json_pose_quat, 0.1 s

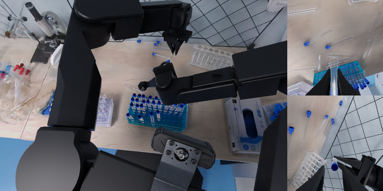R 537 98 177, 85 25 -46, 30 49 82, 29. L 638 84 157, -22 -9 -97, -15 -98 13, 10. Base. Camera 160 35 722, 39 17 -91, 34 -94 -4
{"right": {"position": [0.537, 0.098, 0.177], "rotation": [0.387, 0.369, 0.770, 0.347], "gripper": 0.029}, "left": {"position": [0.638, 0.084, 0.157], "rotation": [0.056, 0.990, -0.082, -0.104], "gripper": 0.010}, "base": [0.000, 0.000, 0.000]}

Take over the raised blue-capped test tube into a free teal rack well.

{"right": {"position": [0.540, 0.100, 0.176], "rotation": [0.385, 0.367, 0.772, 0.349], "gripper": 0.030}, "left": {"position": [0.638, 0.084, 0.158], "gripper": 0.000}, "base": [0.000, 0.000, 0.001]}
